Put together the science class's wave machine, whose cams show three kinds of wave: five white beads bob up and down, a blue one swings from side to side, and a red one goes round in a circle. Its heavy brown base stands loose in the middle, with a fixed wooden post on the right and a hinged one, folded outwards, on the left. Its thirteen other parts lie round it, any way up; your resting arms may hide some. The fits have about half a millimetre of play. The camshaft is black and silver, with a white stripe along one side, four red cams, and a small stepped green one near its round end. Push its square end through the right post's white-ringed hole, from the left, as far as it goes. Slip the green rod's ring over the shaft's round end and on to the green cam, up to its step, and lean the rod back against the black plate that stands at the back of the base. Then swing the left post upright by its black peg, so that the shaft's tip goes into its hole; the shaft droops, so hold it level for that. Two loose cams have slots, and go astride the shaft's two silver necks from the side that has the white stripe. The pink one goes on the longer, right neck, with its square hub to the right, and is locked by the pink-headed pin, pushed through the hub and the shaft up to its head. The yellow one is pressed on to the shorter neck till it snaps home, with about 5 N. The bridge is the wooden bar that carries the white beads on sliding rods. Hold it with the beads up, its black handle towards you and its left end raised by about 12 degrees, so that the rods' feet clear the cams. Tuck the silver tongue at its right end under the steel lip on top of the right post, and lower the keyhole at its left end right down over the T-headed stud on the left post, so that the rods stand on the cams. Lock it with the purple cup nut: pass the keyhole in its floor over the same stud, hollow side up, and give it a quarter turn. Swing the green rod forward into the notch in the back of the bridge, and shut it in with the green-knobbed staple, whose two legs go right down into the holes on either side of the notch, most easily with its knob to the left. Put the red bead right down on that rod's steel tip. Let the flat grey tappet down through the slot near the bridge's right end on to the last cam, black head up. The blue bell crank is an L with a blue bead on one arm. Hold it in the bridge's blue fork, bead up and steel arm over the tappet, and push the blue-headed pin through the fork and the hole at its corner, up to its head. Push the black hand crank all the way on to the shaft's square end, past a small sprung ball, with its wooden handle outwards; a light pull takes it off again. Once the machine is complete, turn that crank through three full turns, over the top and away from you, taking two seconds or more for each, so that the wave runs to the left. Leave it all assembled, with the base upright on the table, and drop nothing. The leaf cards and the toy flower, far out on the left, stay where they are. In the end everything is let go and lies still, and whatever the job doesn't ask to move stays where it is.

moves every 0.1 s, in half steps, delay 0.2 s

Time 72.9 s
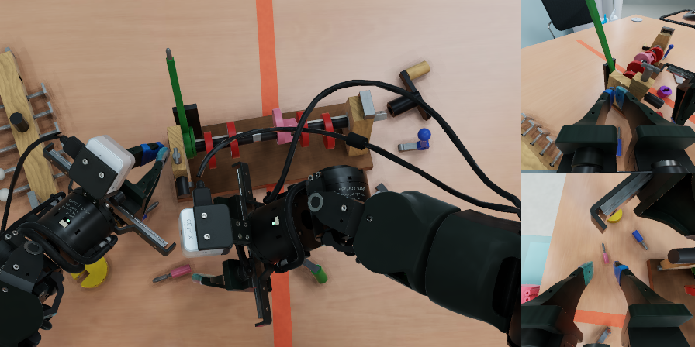C573 R484718293428567486486506599027e555652274 L475707324557534575579502439000e441655244

R496514500494500500500e476508492
R492512501492504503500
R494516496492502499500
R496518496492500499500
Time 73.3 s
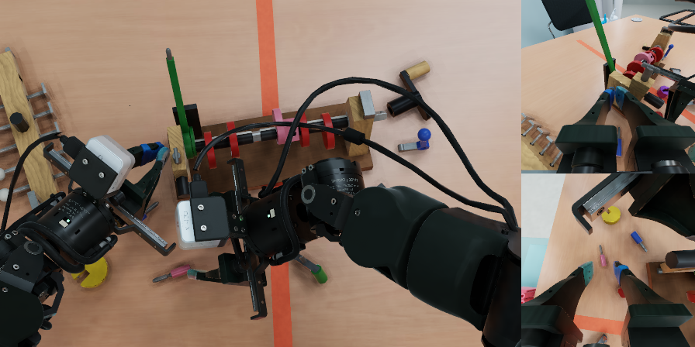C573 R482720293426565483485509599027e550653274 L475707324557534575579502439000e441655244

R494516498494500500500
R498514500
R498514500
R496516502
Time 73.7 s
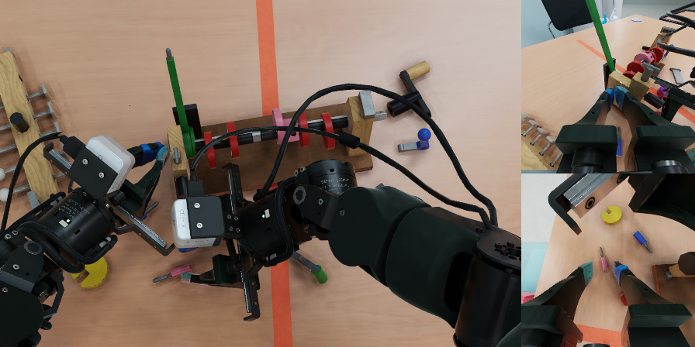C573 R481722293426564481486513598027e545653274 L475707324557534575579502439000e441655244

R498514502
R500514500
R498516498500500500500
R498514498
